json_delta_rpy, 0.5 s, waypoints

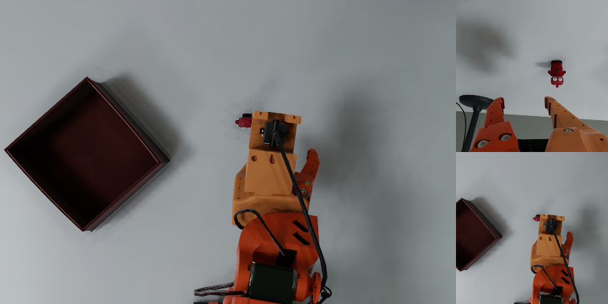R 190 -31 79, 66 -9 -75, 6 100 -7, 41. Camera 172 42 577, 4 -4 -100, 4 -100 4

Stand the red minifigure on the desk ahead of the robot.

{"done": true}
